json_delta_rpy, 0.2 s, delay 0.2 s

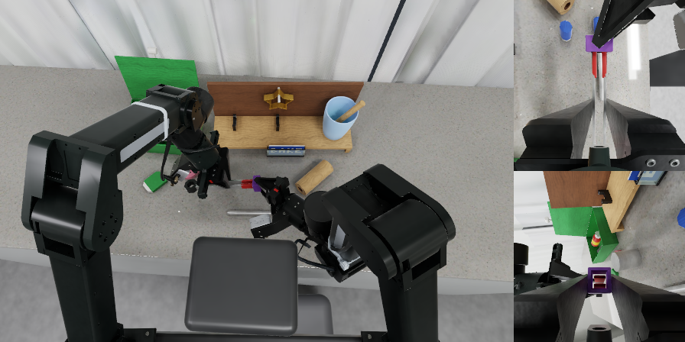R 332 -8 134, 64 70 -32, -26 -19 -95, 25. L 340 68 128, -26 -39 -88, -96 8 25, 16. Camera 90 -10 814, 37 2 -93, 0 -100 -2

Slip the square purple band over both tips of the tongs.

{"right": {"position": {"x": 0.2, "y": 7.3, "z": -0.8}, "rotation": {"roll": 0.2, "pitch": 0.0, "yaw": 0.2}, "grip": 0.14}, "left": {"position": {"x": 0.3, "y": 0.2, "z": 0.1}, "grip": 0.00}}
